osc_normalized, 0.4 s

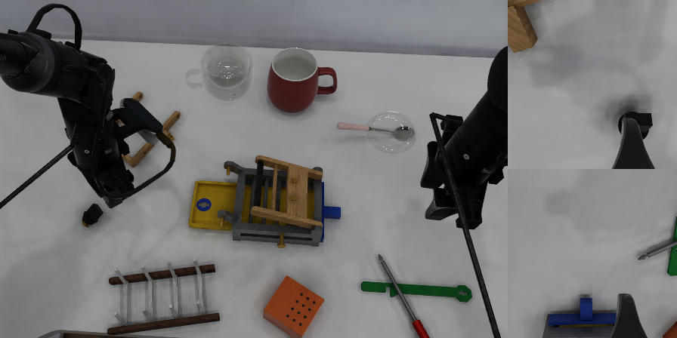R 318 -233 155, 0 11 -99, -100 3 0, 40. L 357 223 69, -11 9 -99, -71 -71 2, 41. Camera 8 -16 694, 54 3 -84, 5 -100 0

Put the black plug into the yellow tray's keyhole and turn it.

[0.000, 0.000, 0.000, 0.000, 0.000, 0.000, 0.19, -0.002, 0.033, -0.006, 0.006, 0.005, -0.037, 0.16]
